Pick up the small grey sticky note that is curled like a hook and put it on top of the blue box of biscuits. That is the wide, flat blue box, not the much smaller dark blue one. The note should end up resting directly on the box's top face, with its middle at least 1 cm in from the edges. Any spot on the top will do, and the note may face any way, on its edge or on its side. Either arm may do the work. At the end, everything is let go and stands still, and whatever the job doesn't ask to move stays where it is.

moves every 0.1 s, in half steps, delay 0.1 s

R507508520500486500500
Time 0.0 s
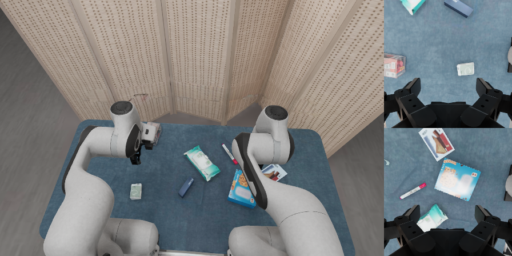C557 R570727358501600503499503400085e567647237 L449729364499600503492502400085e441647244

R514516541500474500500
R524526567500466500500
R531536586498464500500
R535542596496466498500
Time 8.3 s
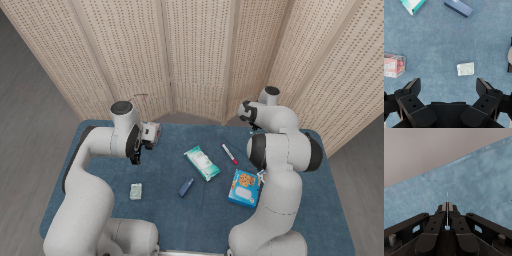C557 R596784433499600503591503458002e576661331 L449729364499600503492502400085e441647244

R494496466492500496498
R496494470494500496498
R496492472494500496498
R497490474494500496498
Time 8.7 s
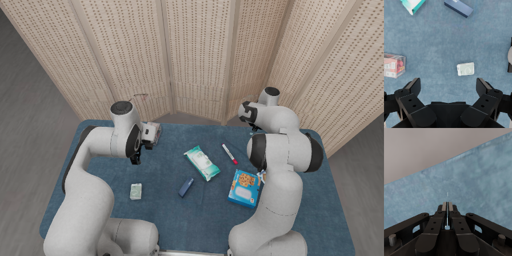C557 R596784431499600502591502458002e576661330 L449729364499600503492502400085e441647244

R497490474494500496498
R497490474494500496498
R497490474494500496498
R497490474494500496498
R499490476
R499492482
R499494488
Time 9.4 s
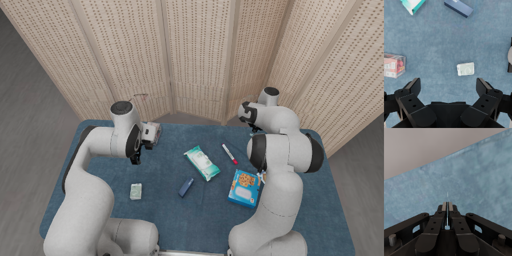C557 R595784429499600501591501459002e576660330 L449729364499600503492502400085e441647244

R502498492
R504500494
R504500496
R504500498
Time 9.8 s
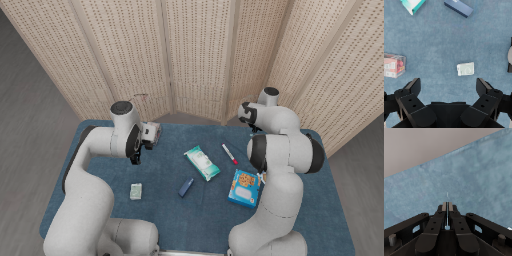C557 R595783428499600500591501459002e576659329 L449729364499600503492502400085e441647244

R504500498
hold
hold
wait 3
R497494476
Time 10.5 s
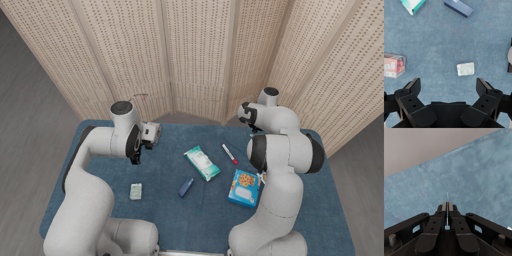C557 R595783428500600500591500459002e576659329 L449729364499600503492502400085e441647244

R489490453
R480486427
R475484411
R473482405
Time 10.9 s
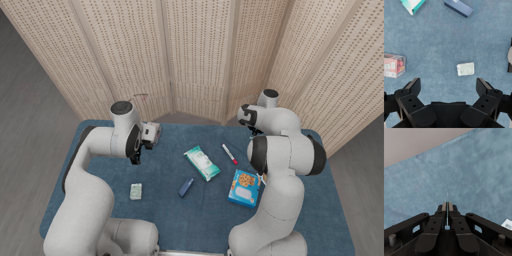C557 R594783422500600498591499458002e575656325 L449729364499600503492502400085e441647244

R480486427506500500498
R480488425506500500498
R480490423508500500498
R477492415508500498498
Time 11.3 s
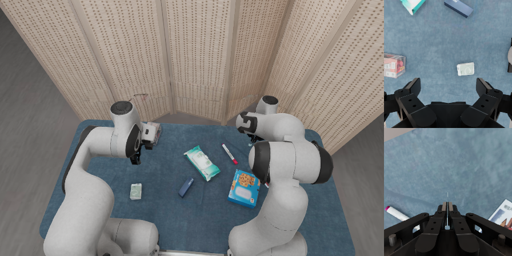C557 R590781409499600497591499458002e574650317 L449729364499600503492502400085e441647244

R480494433506500498498
R478492429506500500498
R478492427508500500498
R478494419508500500498
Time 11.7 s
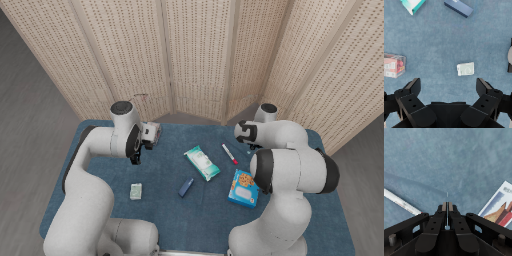C557 R587781398500600497591499458002e572645308 L449729364499600503492502400085e441647244

R483496437508500500498
R480496433508500500498
R478496429508500498498
R476498421506500498498
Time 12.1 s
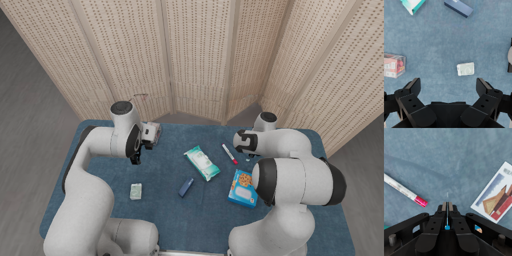C557 R584781386499600497591499458002e572642300 L449729364499600503492502400085e441647244

R481498439506500500498
R479500437508500500498
R478502433508500500498
R476506425508500500498
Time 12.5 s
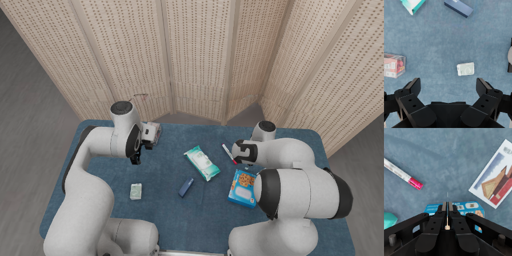C557 R581781375500600497591499458002e571640291 L449729364499600503492502400085e441647244

R479504439508500500498
R479506449508500500498
R482508459508500500498
R484512465508500498498
